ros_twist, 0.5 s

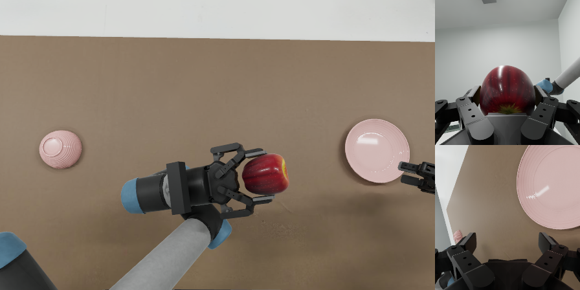R 486 -481 161, 32 71 -63, -30 -56 -78, 85. L 464 -92 357, 15 -91 38, -99 -16 0, 71. Camera 431 1 869, 17 -1 -99, 1 -100 1

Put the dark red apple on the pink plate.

right_twist: {linear: {x: -0.008, y: 0.182, z: 0.121}, angular: {x: 0.17, y: -0.04, z: 0.33}}
right_gripper: {position: 0.085}
left_twist: {linear: {x: 0.000, y: 0.000, z: 0.000}, angular: {x: 0.00, y: 0.00, z: 0.00}}
left_gripper: {position: 0.031}
